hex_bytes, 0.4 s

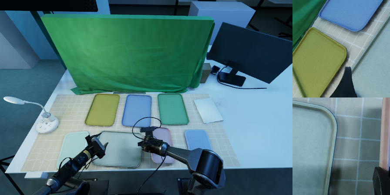R 46 791 274, 9 93 36, 99 -13 7, 6. L -247 749 275, 33 52 79, 55 58 -61, 66. Camera 870, 2 78 63, 100 -2 0

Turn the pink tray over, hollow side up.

7787D097F7C07F37EDFFF6C17407B489069376A67D
